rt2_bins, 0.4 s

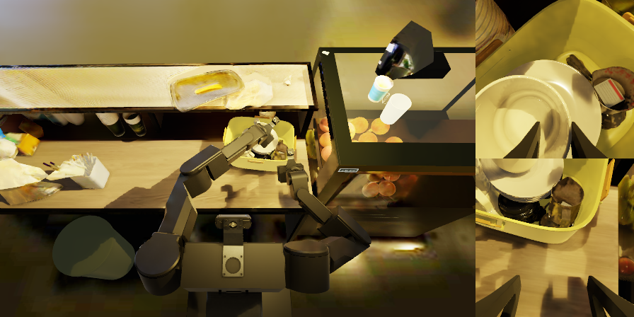R 447 -216 192, 64 9 -76, 14 -99 0, 59. L 631 -134 179, 50 -32 -81, -73 -66 -19, 26. Camera -122 -27 1280, 50 2 -87, 1 -100 -2

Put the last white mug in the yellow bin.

0 128 128 128 128 128 128 102 129 129 128 129 130 129 187
